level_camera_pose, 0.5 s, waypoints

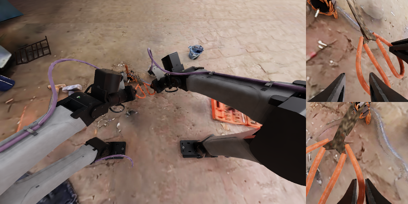R -3 438 277, -59 75 28, 67 27 69, 10. L -110 405 218, 29 76 58, 92 -38 3, 30. Camera 560, 0 93 37, 100 0 0
R499610319441575528567527569010 L472601305529576558592462503030

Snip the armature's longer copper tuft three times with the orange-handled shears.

R499610319441576528567527569000 L475607310531577556592462501029
